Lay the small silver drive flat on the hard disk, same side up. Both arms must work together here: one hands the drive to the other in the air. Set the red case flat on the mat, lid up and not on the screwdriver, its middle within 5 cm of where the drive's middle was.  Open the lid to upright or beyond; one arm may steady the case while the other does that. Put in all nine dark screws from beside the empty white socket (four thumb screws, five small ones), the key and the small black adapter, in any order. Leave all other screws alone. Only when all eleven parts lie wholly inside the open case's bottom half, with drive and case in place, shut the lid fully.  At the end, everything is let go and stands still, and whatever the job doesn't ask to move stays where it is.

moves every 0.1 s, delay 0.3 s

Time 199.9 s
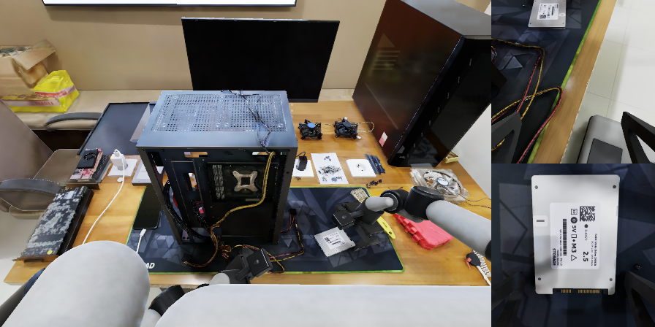C546 R575670338468594487465501594089e606577269 L516657304579554529534500406089e425589232

R500500500
hold
R501501499
R501501500500500500460
R501502499500500500460
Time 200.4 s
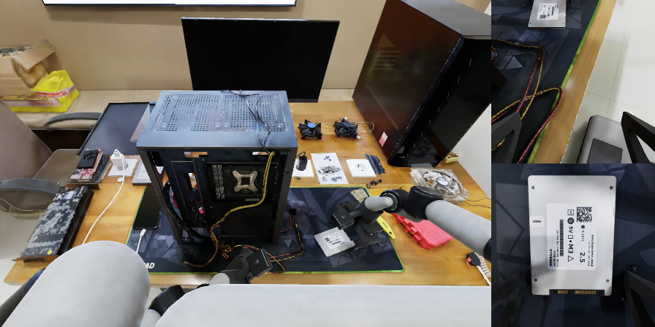C546 R574670339468594487464501593088e606577269 L516657304579554529534500406089e425589232

R501501499500500500460
R501501500500500500460
R500501500500500500460
R501501500500500500460
hold
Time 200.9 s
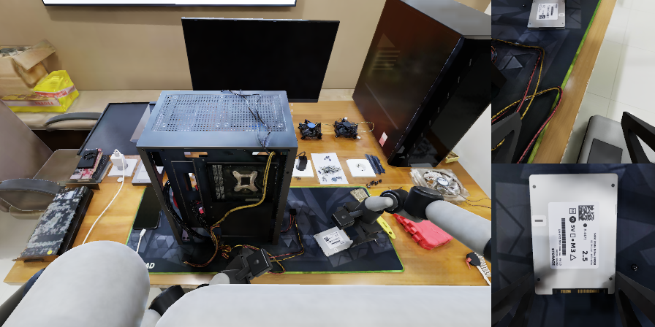C546 R575670339468594487464501593069e606576268 L516657304579554529534500406089e425589232

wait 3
R499486497
R497471496
R496463497
R491472491
R484481481499501499490 Le497497507
R475490474 Le496496508
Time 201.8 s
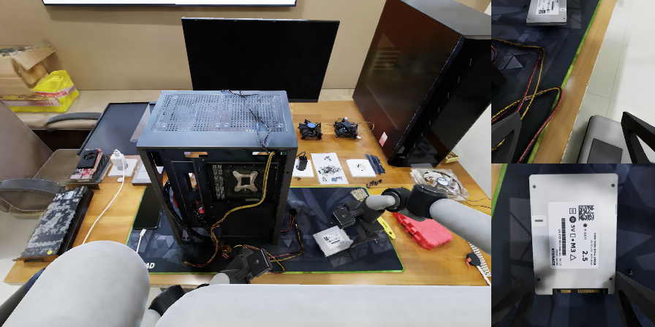C546 R573664337467594487464500593069e609573267 L516657304579554529534500406089e424589232

R475496473 L499499502
R476497476 L499499502
R476496477500501500490
R475496477
R476496477
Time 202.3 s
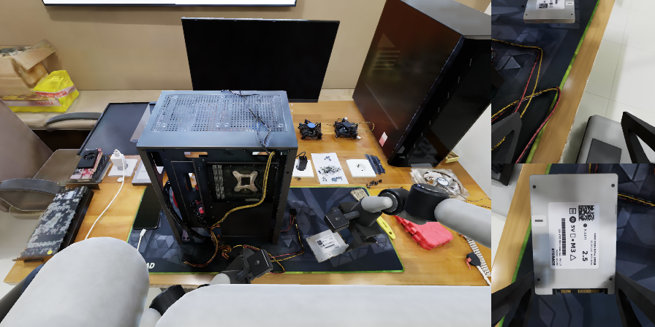C546 R563657328468594487465501594069e614566262 L516657304579554528534500406089e424588234

R476496478 L508498503e502501508
R476496478500501499490 L516498505e506506510
R485497487 L512498507
R494498495 L513496510
R501498503 L517498508
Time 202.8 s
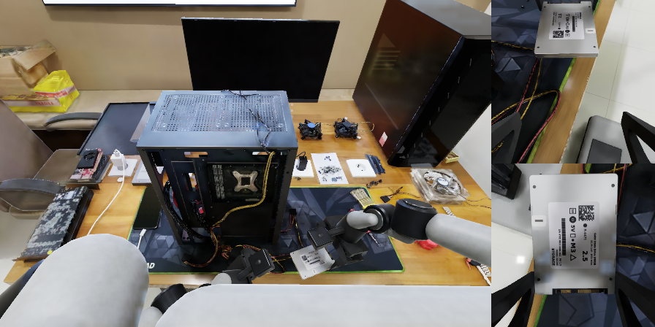C546 R550656316469594488467501594069e615565259 L519657303579554527533499406089e424589235

R501498503 L521496507
R501498503 L518496507
R501498503 L514498506
R501498502 L509499502e504503508
L508500501e502501508
